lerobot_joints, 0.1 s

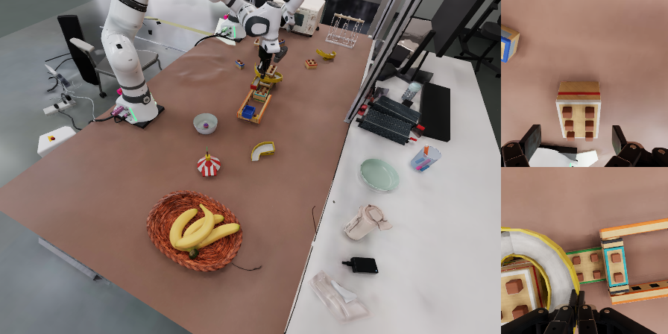R joints 53 31 -9 -99 7 129 44, 455 -44 119, 0 -1 -100, -4 -100 1, 3. L joints -54 -1 46 -150 -8 120 -11, 283 463 97, -49 -9 -87, 17 -99 0, 81. Camera 851 -1151 851, -20 55 -81, 90 43 7
{"right_j1.pos": 53.2, "right_j2.pos": 30.7, "right_j3.pos": -8.9, "right_j4.pos": -98.9, "right_j5.pos": 7.0, "right_j6.pos": 128.6, "right_j7.pos": 44.3, "right_grip.pos": 4, "left_j1.pos": -54.4, "left_j2.pos": -1.3, "left_j3.pos": 46.4, "left_j4.pos": -150.3, "left_j5.pos": -7.9, "left_j6.pos": 119.8, "left_j7.pos": -10.7, "left_grip.pos": 91}

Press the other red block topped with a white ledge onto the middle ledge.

{"right_j1.pos": 53.0, "right_j2.pos": 31.4, "right_j3.pos": -8.7, "right_j4.pos": -98.9, "right_j5.pos": 7.4, "right_j6.pos": 129.1, "right_j7.pos": 44.0, "right_grip.pos": 0, "left_j1.pos": -54.4, "left_j2.pos": -1.3, "left_j3.pos": 46.4, "left_j4.pos": -150.3, "left_j5.pos": -7.9, "left_j6.pos": 119.8, "left_j7.pos": -10.7, "left_grip.pos": 91}
